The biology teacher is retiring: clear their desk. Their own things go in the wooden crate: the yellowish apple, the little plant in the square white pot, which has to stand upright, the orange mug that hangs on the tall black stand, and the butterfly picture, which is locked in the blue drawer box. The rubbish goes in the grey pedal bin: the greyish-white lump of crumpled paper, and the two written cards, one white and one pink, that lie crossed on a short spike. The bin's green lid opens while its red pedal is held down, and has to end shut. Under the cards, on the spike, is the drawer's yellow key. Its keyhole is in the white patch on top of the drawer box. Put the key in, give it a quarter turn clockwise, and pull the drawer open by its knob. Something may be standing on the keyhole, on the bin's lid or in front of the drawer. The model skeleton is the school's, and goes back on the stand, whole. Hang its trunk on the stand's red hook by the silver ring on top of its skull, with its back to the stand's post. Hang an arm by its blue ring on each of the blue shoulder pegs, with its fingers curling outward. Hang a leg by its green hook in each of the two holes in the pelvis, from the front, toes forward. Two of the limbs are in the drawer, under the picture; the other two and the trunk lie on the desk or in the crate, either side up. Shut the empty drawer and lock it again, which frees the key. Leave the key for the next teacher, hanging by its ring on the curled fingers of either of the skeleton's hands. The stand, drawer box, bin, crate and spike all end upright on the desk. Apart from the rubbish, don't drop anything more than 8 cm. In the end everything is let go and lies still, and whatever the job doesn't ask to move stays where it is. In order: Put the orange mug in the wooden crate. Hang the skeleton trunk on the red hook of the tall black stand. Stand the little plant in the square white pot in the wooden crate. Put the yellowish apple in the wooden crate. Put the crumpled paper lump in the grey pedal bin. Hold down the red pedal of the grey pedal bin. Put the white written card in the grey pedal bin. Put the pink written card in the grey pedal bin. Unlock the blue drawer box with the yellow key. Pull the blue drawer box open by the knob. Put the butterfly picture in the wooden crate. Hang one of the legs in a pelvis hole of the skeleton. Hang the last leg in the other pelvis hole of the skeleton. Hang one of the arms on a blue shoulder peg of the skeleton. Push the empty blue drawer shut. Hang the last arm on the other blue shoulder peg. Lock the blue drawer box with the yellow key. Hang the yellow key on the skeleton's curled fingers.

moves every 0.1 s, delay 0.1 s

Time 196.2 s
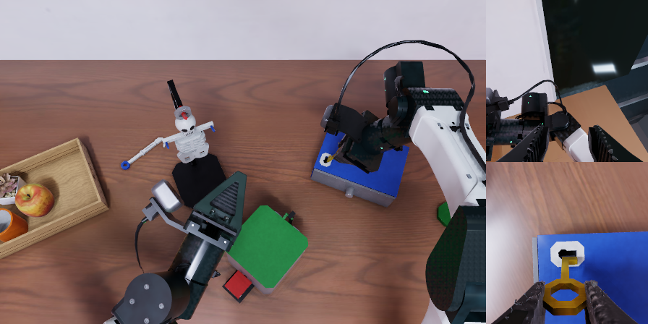C564 R547678343462590519544500590027 L499623308547472584503406467022

R500502499
R500502499
R500502499
R500502499
R500502499
R500502499
R500502499
R500502499
R497501499
R494500500500498500490
R494500500
R494501501
R494501501
R494502501
R494502501
R494503501
R494504501
R494505501
R494505501
R494505500
R494505500
R494505500
R494505500
R494505499
R494505499
R494505499
R494505499
R494505499
R494505499
R494505499
R494505500
R494505500
R494505499
R496500499
R498495499501499500490
R497494501
R496494501
R495495502
R495496502
R495496502
R495496501
R495496501
R495496501
R495496501
R495496501
R495496501
R495496501
R495496501
R495496501
R495496501
R495496501
R495496501
R496492501502499500490
R497488500503499500490
R496483501505499500490
R495478502507499500490
R494476501507499500490
R495475500507499500490
R496477501506499501490
R497480501505499502490
R498483502505500502490
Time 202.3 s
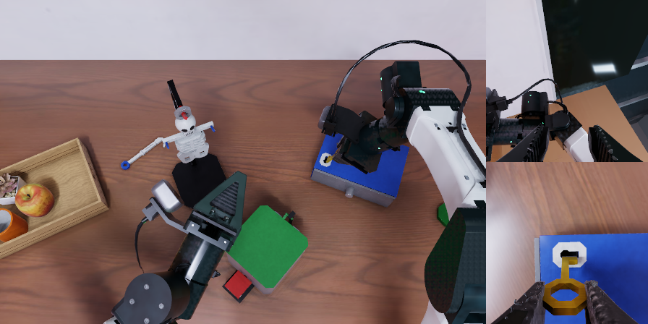C564 R546678343463591519543499590027 L499623308547472584503406467022

R499487503504500502490
R500490502502500502490
R501494502
R501495503502501502490
R501497502
R501497501
R501497501
R501497501
R501497501
R500497501
R499497501
R499497501
R499497501
R500497501
R500497501
